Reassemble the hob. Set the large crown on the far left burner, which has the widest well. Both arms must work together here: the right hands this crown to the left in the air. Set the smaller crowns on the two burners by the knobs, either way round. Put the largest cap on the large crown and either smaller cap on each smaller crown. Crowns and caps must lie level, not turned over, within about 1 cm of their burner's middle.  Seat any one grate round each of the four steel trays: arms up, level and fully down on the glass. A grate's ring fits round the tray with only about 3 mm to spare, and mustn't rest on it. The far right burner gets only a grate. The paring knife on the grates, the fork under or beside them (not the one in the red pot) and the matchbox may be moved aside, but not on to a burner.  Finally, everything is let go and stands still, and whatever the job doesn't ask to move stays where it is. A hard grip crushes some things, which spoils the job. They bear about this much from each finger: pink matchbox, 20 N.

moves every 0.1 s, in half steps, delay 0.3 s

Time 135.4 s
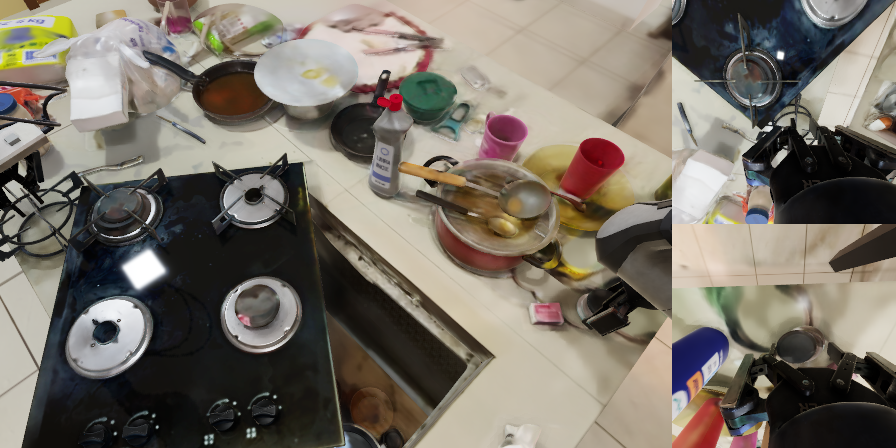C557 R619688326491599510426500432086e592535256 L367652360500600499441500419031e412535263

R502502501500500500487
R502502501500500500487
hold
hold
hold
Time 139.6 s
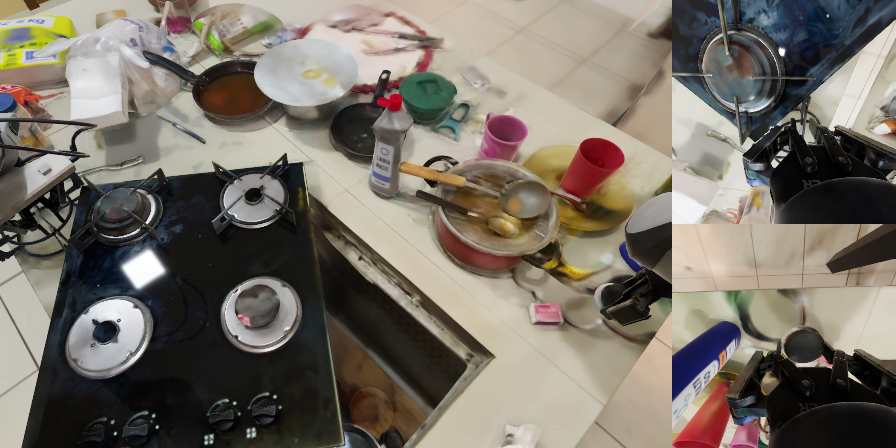C557 R620675325490599510426500432070e590528245 L367670362499600500443500418015e412541271

hold
hold
hold
hold
hold
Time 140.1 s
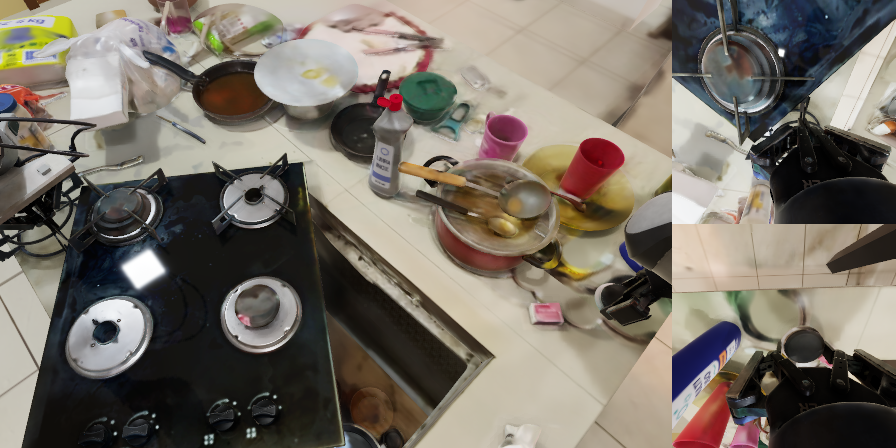C557 R620675325491599510426500432070e590529245 L367670361500600500443499418004e411541271

hold
L497484503
L490466507
L486444511
L481426513
L480392511
L480364504
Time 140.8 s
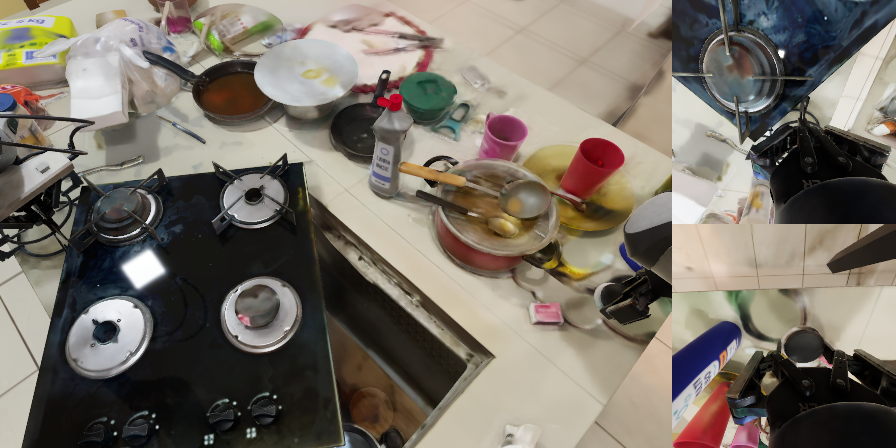C557 R620676325491599510426500432070e590529246 L366668362501600499443499418004e411541271

L483384494
L484414486
L487452481501500507497
L487478481499498506497
L489488482499498508497
